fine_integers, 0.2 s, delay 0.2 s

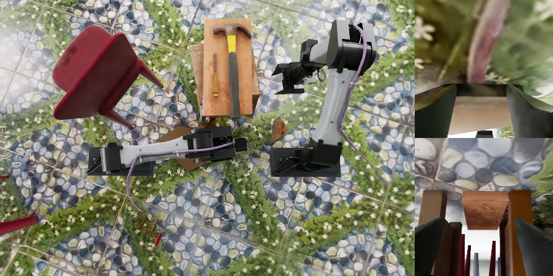R 344 -285 118, -4 24 -97, -99 -14 1, 87. L 44 8 18, -1 6 -100, -99 -15 0, 60. Camera 4 -10 1161, 9 4 -100, 0 -100 -4
34361,-28500,11780,-22403,19490,2900,8652,4404,792,1840,-23554,20183,742,6019

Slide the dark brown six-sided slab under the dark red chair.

34349,-28496,11785,-22404,19492,2910,8700,2087,5713,1895,-21547,21153,1764,6042
